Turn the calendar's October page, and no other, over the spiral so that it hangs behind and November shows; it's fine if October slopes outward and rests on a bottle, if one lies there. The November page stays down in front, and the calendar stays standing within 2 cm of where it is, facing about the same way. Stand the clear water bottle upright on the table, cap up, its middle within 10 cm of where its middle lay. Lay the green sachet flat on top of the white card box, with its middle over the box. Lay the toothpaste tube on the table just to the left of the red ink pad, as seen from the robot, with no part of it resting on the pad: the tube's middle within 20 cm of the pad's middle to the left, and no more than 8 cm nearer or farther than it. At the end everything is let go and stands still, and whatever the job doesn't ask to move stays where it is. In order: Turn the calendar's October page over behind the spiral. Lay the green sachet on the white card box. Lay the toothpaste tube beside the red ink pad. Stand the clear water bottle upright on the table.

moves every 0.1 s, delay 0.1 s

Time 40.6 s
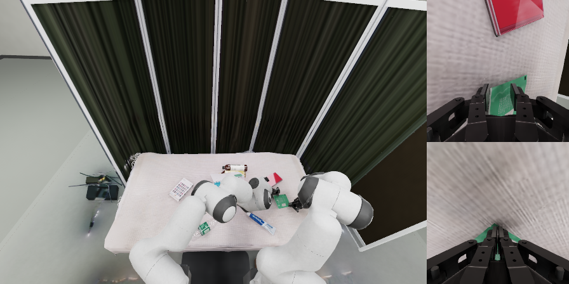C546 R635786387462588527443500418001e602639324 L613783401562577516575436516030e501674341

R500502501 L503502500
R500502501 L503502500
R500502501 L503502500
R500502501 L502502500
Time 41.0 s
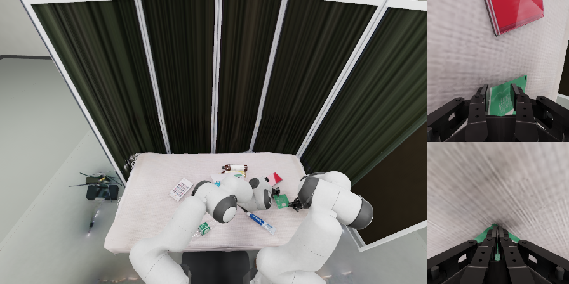C546 R635786387462588527443500418001e602639324 L613783401562577515575436517030e502674341

R500502501 L502502500
R500502501
R500502501
R500502501
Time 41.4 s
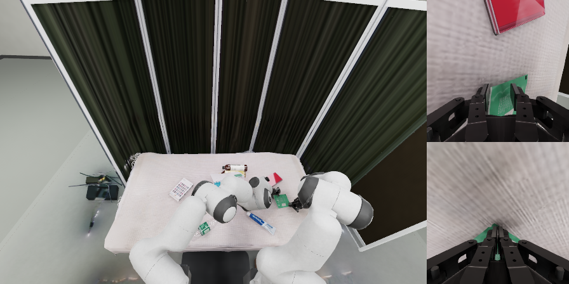C546 R635786387462588527443500418001e602639324 L614784401562577514575436516030e502675341

R500502501
R500502501
R500502501
R500502501
R500502501 L499498500500500500470
R500502501 L499498500500500500470
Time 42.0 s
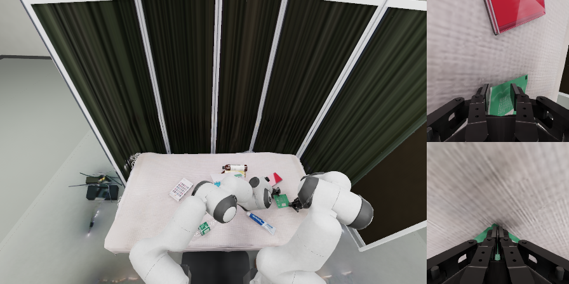C546 R635786387462588527443500418001e602639324 L614784401562577514576436516027e502675341

R500498501 L499496500500500500473
R500493501 L499495500499500500483
R502486497 L498492498499500501486
R505479493 L497489496499500501487
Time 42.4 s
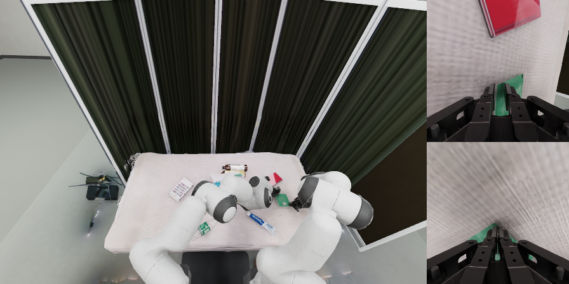C546 R636786388462588528443501418001e602639324 L615782402563577514575436516012e502674341

R513462486 L496478496499500501488
R520446478 L494467495499500502489
R518443477 L492460495499500503491
R512447478499500503499 L489459494499500503493
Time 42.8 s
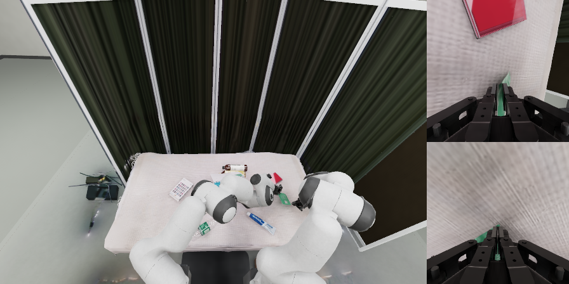C546 R643778386464589528443503418001e601637321 L618773403564575514574434516005e501670339

R504458480498501504499 L485465492499500504495
R498469480497500504499 L485470492499500503500
R495477481497500504499 L486477492499500503500
R496478481497501503499 L487485492
